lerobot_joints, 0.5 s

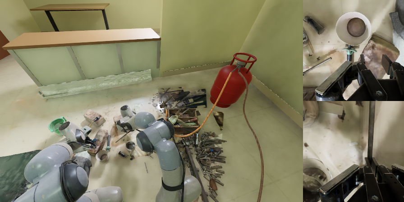R joints 20 38 10 -99 -11 135 85, 584 106 36, -1 -2 -100, 76 65 -2, 9. L joints 4 -15 26 -150 -2 135 21, 367 390 163, 4 -14 -99, -16 98 -14, 39. Camera -85 -66 1115, 70 -4 -71, -7 -100 -1
{"right_j1.pos": 19.8, "right_j2.pos": 37.7, "right_j3.pos": 10.0, "right_j4.pos": -98.9, "right_j5.pos": -10.6, "right_j6.pos": 134.6, "right_j7.pos": 85.2, "right_grip.pos": 11, "left_j1.pos": 4.3, "left_j2.pos": -15.4, "left_j3.pos": 26.0, "left_j4.pos": -149.9, "left_j5.pos": -1.9, "left_j6.pos": 134.5, "left_j7.pos": 20.9, "left_grip.pos": 44}

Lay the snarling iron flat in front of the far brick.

{"right_j1.pos": 20.3, "right_j2.pos": 40.2, "right_j3.pos": 9.8, "right_j4.pos": -96.7, "right_j5.pos": -10.1, "right_j6.pos": 136.3, "right_j7.pos": 86.0, "right_grip.pos": 0, "left_j1.pos": 8.9, "left_j2.pos": -21.1, "left_j3.pos": 26.7, "left_j4.pos": -161.3, "left_j5.pos": -1.1, "left_j6.pos": 140.4, "left_j7.pos": 14.6, "left_grip.pos": 41}
